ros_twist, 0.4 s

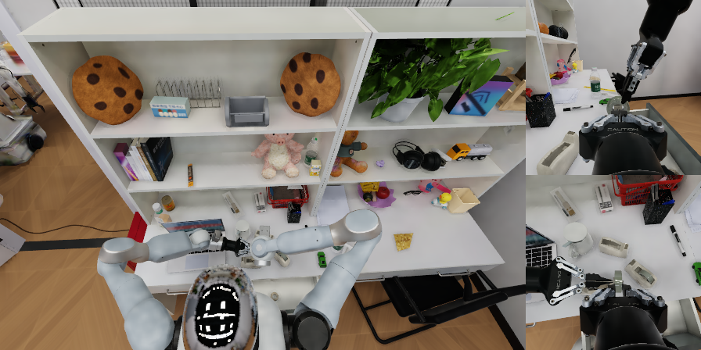R 369 -109 179, 36 -4 -93, -12 -99 0, 15. L 383 -90 158, -11 -96 -26, -99 12 0, 4. Camera -108 -64 1288, 65 -4 -75, -4 -100 2

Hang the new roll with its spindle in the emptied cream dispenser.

right_twist: {linear: {x: 0.000, y: 0.000, z: 0.000}, angular: {x: 0.00, y: 0.00, z: 0.00}}
right_gripper: {position: 0.000}
left_twist: {linear: {x: -0.001, y: -0.004, z: 0.000}, angular: {x: 0.00, y: 0.00, z: 0.00}}
left_gripper: {position: 0.016}
